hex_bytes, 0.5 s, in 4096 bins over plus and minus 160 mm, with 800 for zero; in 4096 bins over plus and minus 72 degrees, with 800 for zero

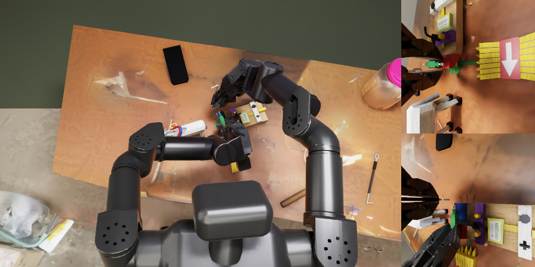R 71 1197 534, -46 87 -16, 32 -1 -95, 8. L 106 1246 464, -17 82 55, -95 0 -30, 22. Camera 1315, 1 95 32, 100 -1 0

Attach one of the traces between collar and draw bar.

800800800800800800FFF7F88028017FE808802FFF
